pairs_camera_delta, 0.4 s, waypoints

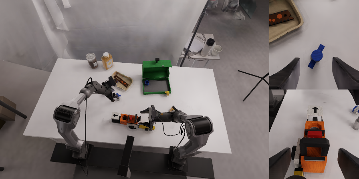R 44 183 986, -89 12 45, 14 -85 50, 69. L -144 27 1082, 47 20 86, 50 75 -44, 44. Camera 1059, 1 -51 -86

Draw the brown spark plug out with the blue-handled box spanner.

R: position x=+0 y=+0 z=+0 rotation rx=-0.1 ry=+0.0 rz=+0.1 grip=+1 | L: position x=+16 y=+9 z=+31 rotation rx=-0.2 ry=+0.2 rz=+0.0 grip=-1
